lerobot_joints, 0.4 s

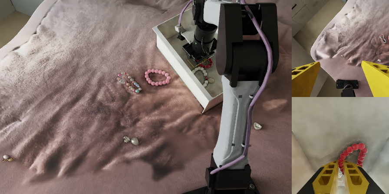R joints -15 120 89 -49 3 -31, 419 -348 40, 16 -9 -98, 26 -96 13, 9. L joints 12 77 101 -85 5 11, 273 275 321, 49 2 -87, 0 -100 -2, 94. Camera -130 5 706, 56 -18 -81, -29 -96 1
{"right_j1.pos": -14.6, "right_j2.pos": 120.3, "right_j3.pos": 89.1, "right_j4.pos": -48.8, "right_j5.pos": 2.9, "right_j6.pos": -30.7, "right_grip.pos": 10, "left_j1.pos": 12.3, "left_j2.pos": 77.3, "left_j3.pos": 100.7, "left_j4.pos": -84.7, "left_j5.pos": 5.0, "left_j6.pos": 10.8, "left_grip.pos": 100}

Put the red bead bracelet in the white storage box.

{"right_j1.pos": -14.7, "right_j2.pos": 119.7, "right_j3.pos": 89.3, "right_j4.pos": -47.9, "right_j5.pos": 1.8, "right_j6.pos": -30.6, "right_grip.pos": 6, "left_j1.pos": 12.3, "left_j2.pos": 77.3, "left_j3.pos": 100.7, "left_j4.pos": -84.7, "left_j5.pos": 5.0, "left_j6.pos": 10.8, "left_grip.pos": 100}
